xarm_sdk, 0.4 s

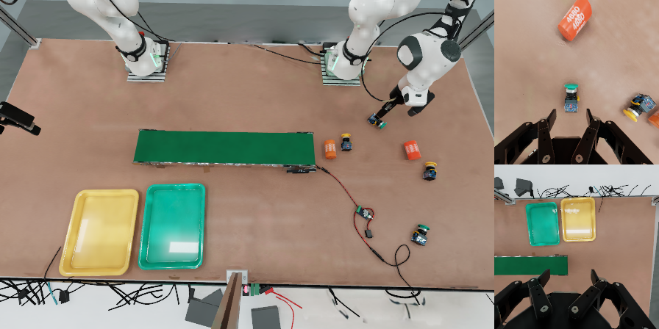R 600 -534 452, 4 1 -100, -3 -100 -1, 89. L 287 639 78, 1 0 -100, 70 -72 1, 67. Camera 833 27 927, -32 0 -95, -2 100 0
right.set_servo_cartesian([600.0, -533.5, 451.7, -179.6, -2.6, -1.6])
right.set_gripper_position(850)
left.set_servo_cartesian([287.2, 638.5, 77.6, 179.7, -0.2, 44.1])
left.set_gripper_position(645)

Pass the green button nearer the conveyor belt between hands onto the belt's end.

left.set_servo_cartesian([286.7, 638.5, 70.0, 179.6, -0.1, 43.6])
left.set_gripper_position(648)
